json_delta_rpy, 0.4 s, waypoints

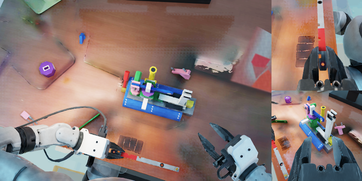R 221 -134 182, 54 77 -34, 81 -58 -1, 33. L 125 55 35, -1 -88 -47, -100 0 1, 12. Camera 97 3 961, 22 6 -97, 26 -96 0

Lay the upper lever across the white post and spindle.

{"right": {"rotation": {"roll": -0.1, "pitch": -0.1, "yaw": 0.0}, "grip": 0.41}, "left": {"position": {"x": 0.7, "y": -2.4, "z": 4.1}, "rotation": {"roll": -0.8, "pitch": 0.0, "yaw": 0.2}, "grip": 0.00}}
